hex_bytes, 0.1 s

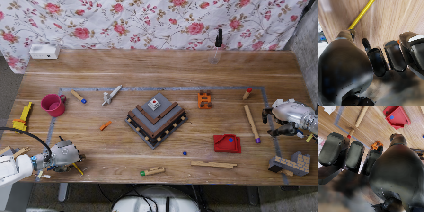R 378 770 349, -26 97 -2, 9 0 -100, 29, tips 1 -152 239, 2 -189 239, 9 -150 145, 31 -152 139, 49 -153 126. L -348 998 284, -5 100 5, 65 0 76, 19, tips -31 157 224, -31 187 222, -17 159 128, 3 163 122, 21 171 111. Camera 1041, 0 87 49, 100 0 0

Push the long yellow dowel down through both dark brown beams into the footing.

800800800800800800AF680080080080080080080080080080080080080080080081E7EF81A80181E81EC8C800800800800800800800800800800800800800800800
